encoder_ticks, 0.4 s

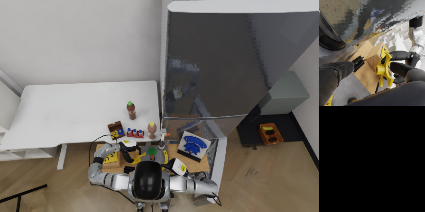R joints 4 -71 66 8 -62 -40 -90, 106 -58 134, -9 93 -36, 52 35 78, 60, tips -18 84 194, -20 158 200, -18 100 111, -38 101 108, -57 105 101. L joints -10 56 -27 25 5 -52 -38, 204 110 59, -53 -53 -66, 76 -64 -11, 46, tips 10 91 194, 11 152 198, 12 102 112, 31 108 109, 50 113 101. Camera -126 -32 1278, 53 0 -85, 4 -100 2
2089,1239,2793,2134,1342,1590,1024,60,-18,84,194,-20,158,200,-18,100,111,-38,101,108,-57,105,101,1933,2691,1746,2329,2102,1454,1616,46,10,91,194,11,152,198,12,102,112,31,108,109,50,113,101

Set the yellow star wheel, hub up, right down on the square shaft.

2079,1289,2765,2087,1436,1558,1043,57,-18,84,194,-20,158,200,-18,100,111,-38,101,107,-57,105,101,1887,2658,1693,2426,1896,1427,1468,0,10,90,194,11,152,198,12,102,112,31,108,109,50,113,101
